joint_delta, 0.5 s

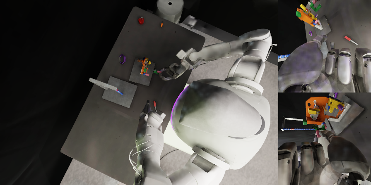R joints -25 -61 78 122 123 -34 -25, 324 -140 172, 92 36 -17, 21 -80 -55, 11, tips -47 -78 195, -45 -94 194, -29 -70 100, -9 -76 95, 8 -85 85. L joints 142 -25 -68 131 71 -29 -10, 304 61 173, 7 -82 -57, -18 55 -82, 22, tips -45 81 193, -43 110 192, -23 78 97, -4 79 90, 17 85 83. Camera 347 107 1089, 4 -9 -100, -90 -44 0

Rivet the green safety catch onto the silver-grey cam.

R513538514489500468529489t500500500 L500500500500500500500503t500501500i500499500m500500500
